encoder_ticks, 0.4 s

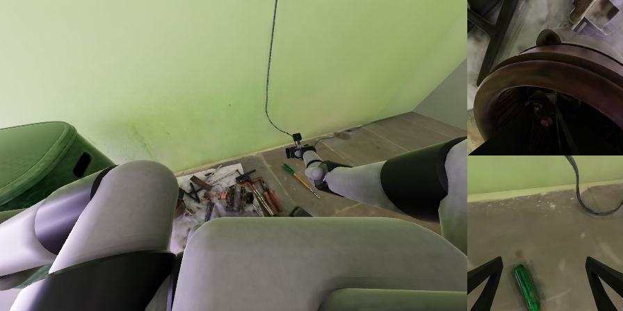R joints -28 0 24 -41 -27 18 -14, 688 -339 154, 73 -13 -67, 3 -98 22, 89. L joints -2 74 -30 -97 -20 2 -43, 383 404 77, 12 -7 -99, -99 1 -12, 23. Torso joints 14. Base. Camera 61 61 750, 70 0 -71, 0 -100 0
1724,2043,2323,1582,1745,2249,1886,89,2024,2891,1707,950,1817,2069,1562,23,14,0,0,2048

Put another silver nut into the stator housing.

1724,2043,2323,1582,1745,2249,1886,89,2024,2888,1711,952,1814,2064,1562,20,14,0,0,2048
